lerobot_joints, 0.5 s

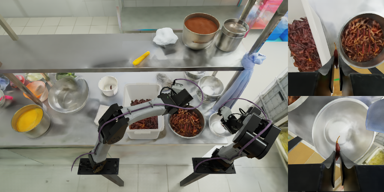R joints -42 86 33 -24 -28 -82, 217 -429 119, 46 21 -86, 64 -75 16, 9. L joints -61 116 97 -42 -29 -37, 285 -87 247, 63 -14 -76, -27 -96 -4, 9. Camera -171 48 1087, 54 1 -84, 0 -100 -2
{"right_j1.pos": -41.8, "right_j2.pos": 86.1, "right_j3.pos": 33.0, "right_j4.pos": -23.7, "right_j5.pos": -28.1, "right_j6.pos": -81.7, "right_grip.pos": 10, "left_j1.pos": -60.9, "left_j2.pos": 116.4, "left_j3.pos": 97.0, "left_j4.pos": -41.6, "left_j5.pos": -28.8, "left_j6.pos": -37.3, "left_grip.pos": 10}

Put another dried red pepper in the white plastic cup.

{"right_j1.pos": -37.0, "right_j2.pos": 103.4, "right_j3.pos": 25.4, "right_j4.pos": 8.2, "right_j5.pos": -26.1, "right_j6.pos": -74.4, "right_grip.pos": 7, "left_j1.pos": -53.6, "left_j2.pos": 98.5, "left_j3.pos": 74.4, "left_j4.pos": -30.2, "left_j5.pos": -27.3, "left_j6.pos": -31.5, "left_grip.pos": 7}
